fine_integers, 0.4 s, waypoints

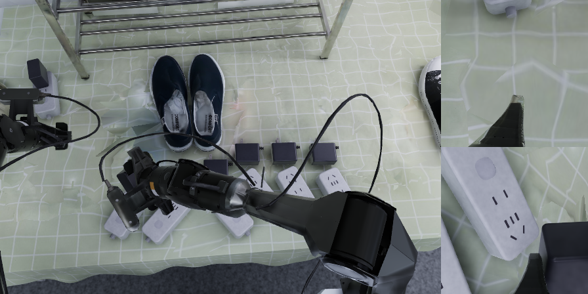R 249 148 111, 35 52 -78, 72 38 58, 56. L 367 345 101, 42 1 -91, -4 -100 -3, 74. Camera -3 -6 854, 39 -2 -92, -7 -100 0
24891,14803,11121,13723,25556,10238,5602,36685,34521,10080,-30435,787,-6734,7397

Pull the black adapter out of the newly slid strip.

26010,14741,11097,10718,26311,8175,4992,42689,37896,9691,-30012,-1101,-7567,7426
